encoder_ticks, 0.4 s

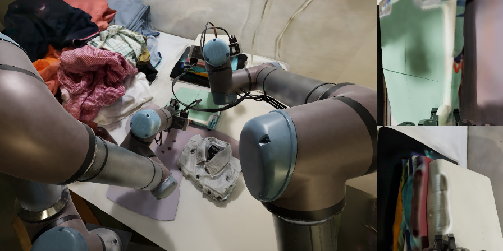R joints 114 -44 79 -169 -100 116, 772 91 135, 70 11 -71, 71 -14 69, 9. L joints 52 -65 140 -200 -69 -110, 538 212 38, 64 -5 -76, -75 16 -64, 18. Camera 71 1 764, 49 18 -85, 19 -98 -9
3344,1544,2943,127,913,3364,9,2635,1305,3642,-226,1258,791,18

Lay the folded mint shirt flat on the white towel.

3344,1540,2946,128,914,3364,32,2633,1295,3643,-215,1262,785,33
